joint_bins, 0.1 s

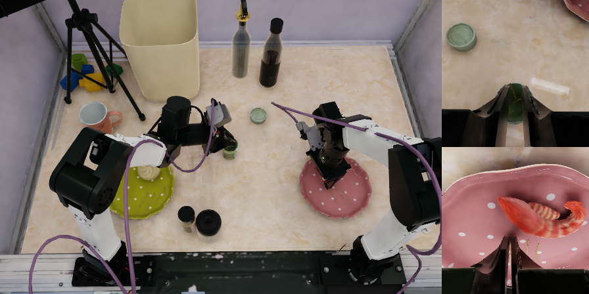R joints 14 94 51 -44 0 -10, 230 -254 21, 4 1 -100, 40 -92 0, 1. L joints -27 104 47 31 44 18, 335 9 87, 25 -91 -32, -96 -28 3, 11. Camera -159 30 953, 48 1 -88, -1 -100 -1

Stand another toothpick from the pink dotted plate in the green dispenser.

130 123 136 119 127 127 0 127 115 128 103 115 131 30
